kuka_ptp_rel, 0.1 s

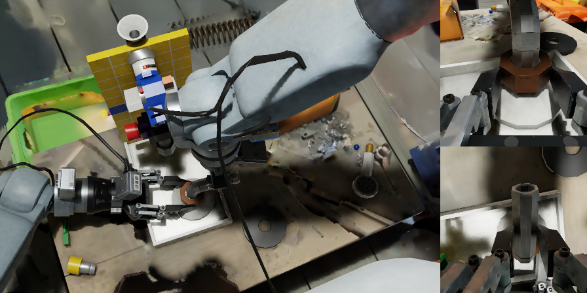R joints 57 77 -116 109 -77 39 5, 375 -79 103, 0 0 -100, -97 23 0, 22. L joints 14 -56 53 -60 -50 -28 68, 388 -28 46, -30 -92 -26, -95 31 0, 45. Camera 100 30 984, 35 -15 -92, -39 -92 0

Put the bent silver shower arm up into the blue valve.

R: PTP_REL {A1 0.66, A2 1.28, A3 -1.11, A4 -0.52, A5 -4.28, A6 -2.01, A7 3.45}
R: GRIP(0.0)
L: PTP_REL {A1 -0.09, A2 -0.12, A3 -0.01, A4 0.18, A5 0.00, A6 -0.04, A7 0.23}
L: GRIP(0.0)
